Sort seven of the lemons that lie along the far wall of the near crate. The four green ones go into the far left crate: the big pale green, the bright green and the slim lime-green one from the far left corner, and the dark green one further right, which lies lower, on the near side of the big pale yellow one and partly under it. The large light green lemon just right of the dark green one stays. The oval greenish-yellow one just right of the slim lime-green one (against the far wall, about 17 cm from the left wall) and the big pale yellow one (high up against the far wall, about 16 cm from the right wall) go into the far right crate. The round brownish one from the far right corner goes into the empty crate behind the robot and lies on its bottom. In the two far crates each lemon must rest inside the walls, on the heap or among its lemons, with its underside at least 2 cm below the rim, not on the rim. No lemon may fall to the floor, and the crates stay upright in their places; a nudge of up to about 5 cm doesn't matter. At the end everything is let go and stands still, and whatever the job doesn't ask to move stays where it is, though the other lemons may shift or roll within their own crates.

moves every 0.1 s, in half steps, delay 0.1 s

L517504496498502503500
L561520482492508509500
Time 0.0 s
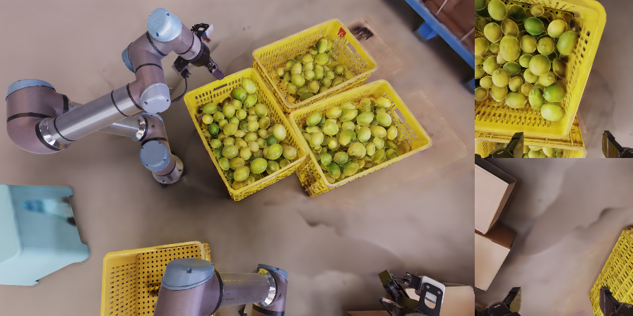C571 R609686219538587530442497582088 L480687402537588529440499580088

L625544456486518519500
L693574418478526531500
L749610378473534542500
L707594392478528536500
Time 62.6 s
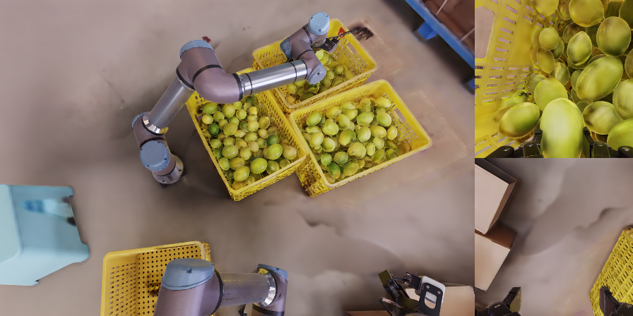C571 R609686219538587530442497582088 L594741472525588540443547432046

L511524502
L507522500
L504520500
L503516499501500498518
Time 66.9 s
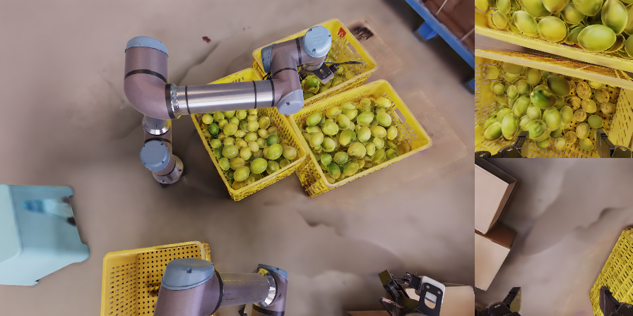C571 R609686219538587530442497582087 L567704403519591536425537446077

L387594266500506504500
L403578316500506504500
L380592311501506506500
L364600325504506505500
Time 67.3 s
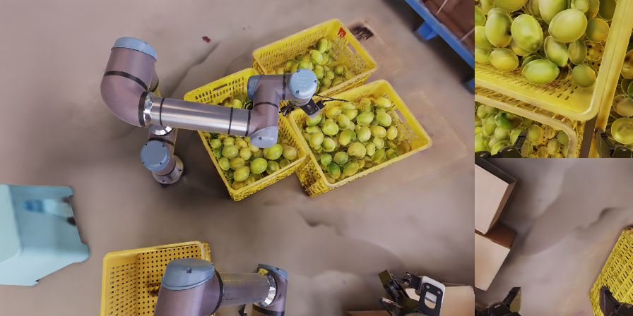C571 R609686219538587530442497582087 L555713377518592535423535447077

L354606335504506505500
L359602359505506503500
L385582397503506502500
L422556437
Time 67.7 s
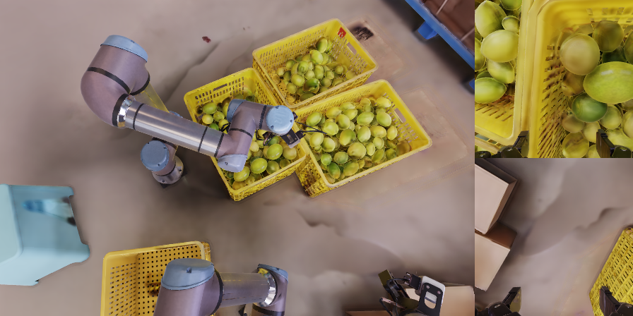C571 R609686219538587530442497582087 L539725357517592536421534450077

L454534464
L476518482
L489508491
L495504497
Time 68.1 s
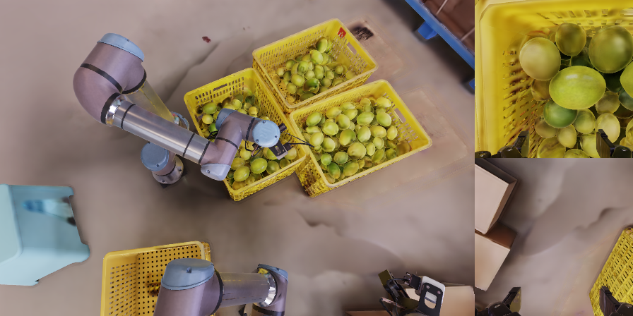C571 R609686219538587530442497582087 L532731351517591537420534451077

hold
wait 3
L503510502
L505522503
L507532507
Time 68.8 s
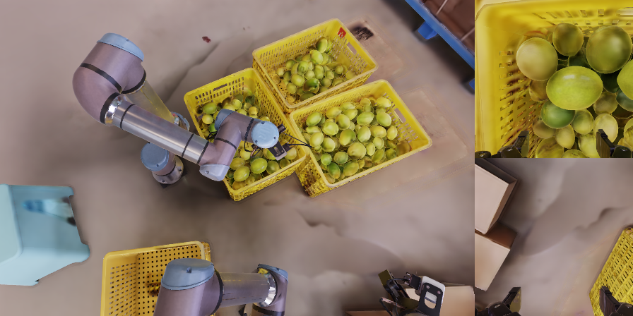C571 R609686219538587530442497582087 L531731350517591537420535452077

L508540510
L508544510
L508546510
L508548510
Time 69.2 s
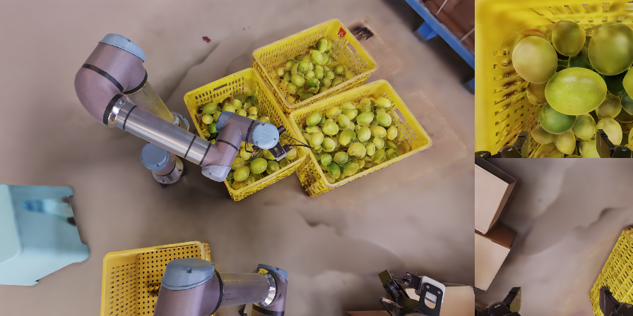C571 R609686219538587530442497582087 L532736351517591537420535451077

L508548510
L509548513
L508548514
L507544516
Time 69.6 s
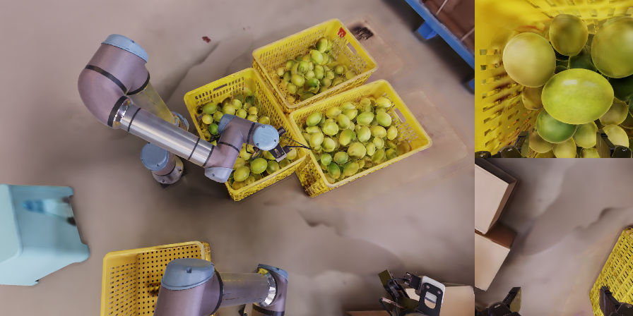C571 R609686219538587530442497582087 L533741352517591537420535451077

L507542516
L507536516
L506534513
L506530513
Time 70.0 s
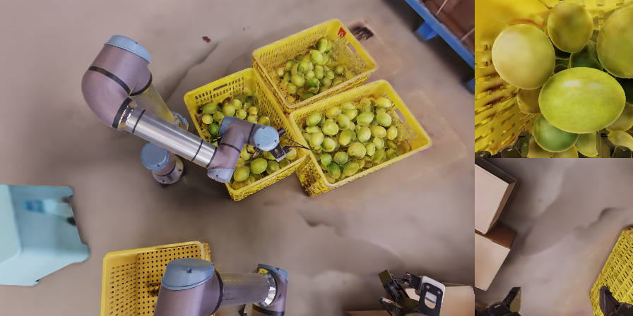C571 R609686219538587530442497582087 L534746354517591537420535452077

L505528510
L511518512502500501478
L515510514502500501478
L514504511502500501460
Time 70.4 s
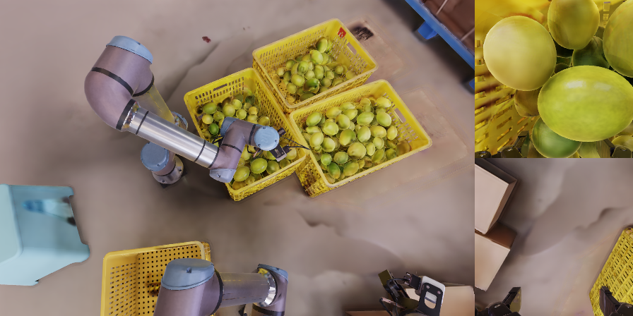C571 R609686219538587530442497582087 L535749356517591537420535452077

L512500510500500500460
L508500505500500500460
L502502504500500500460
L497492501500500500460
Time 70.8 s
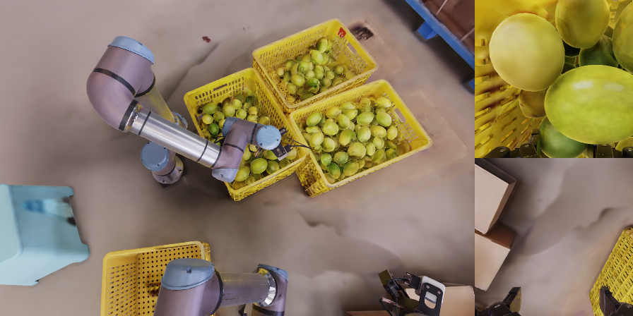C571 R609686219538587530442497582087 L536749356517591537420535452052

L492482497500500500460
L484470492500500500460
L478458491
L465448485
